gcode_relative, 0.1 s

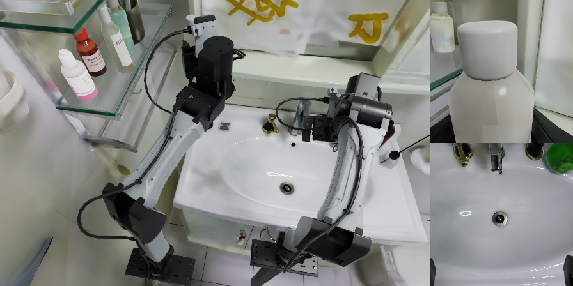R 256 -300 313, 46 -11 -88, -22 -98 1, 98. L 429 47 508, 96 30 0, 29 -96 0, 47. Camera -144 29 881, 57 -3 -82, -7 -100 -1

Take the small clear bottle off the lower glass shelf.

T2 G91 G1 X6.5 Y-4.3 Z-5.6 A0.4 B0.3 C-0.9 S33.0
